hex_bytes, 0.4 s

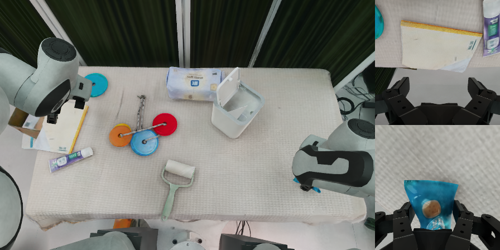R 424 826 135, 3 98 -21, 71 13 69, 53. L -438 703 356, -47 88 0, -1 0 -100, 85. Camera 871, 0 92 39, 100 0 0

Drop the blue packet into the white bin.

8947CF68781380A7F0612800800800800800800003
